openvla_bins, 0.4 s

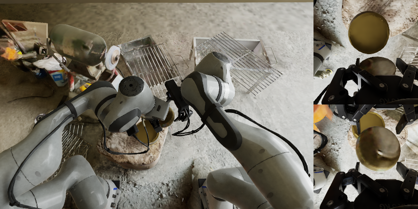R 63 37 851, -44 56 71, -43 -82 38, 88. L -12 65 831, 17 34 92, -43 -82 38, 88. Camera 1158, 1 -50 -87

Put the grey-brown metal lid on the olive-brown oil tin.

126 138 124 129 129 133 255 125 137 125 129 130 132 255
